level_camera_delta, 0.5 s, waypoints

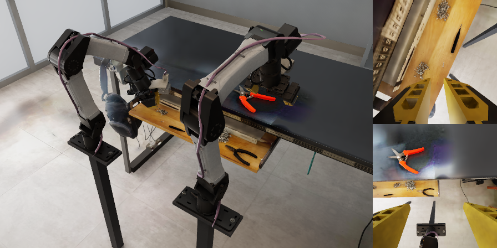R 258 579 847, 24 90 36, 82 0 -57, 94. L -122 795 1102, 42 91 -3, -16 4 -99, 22. Camera 872, 0 63 78, 100 0 0

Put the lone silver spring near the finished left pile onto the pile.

L505527490497504499499
